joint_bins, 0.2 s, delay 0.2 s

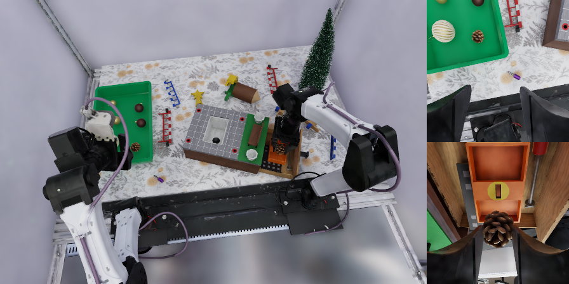R joints 16 81 58 -68 -2 37, 180 -224 95, -2 2 -100, -36 -93 -1, 36. L joints 14 37 65 -72 19 17, 153 301 251, 73 -15 -66, -19 -98 1, 63. Camera -167 44 881, 46 -3 -89, -11 -99 -2

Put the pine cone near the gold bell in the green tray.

128 128 129 126 128 128 0 128 128 128 128 128 128 192
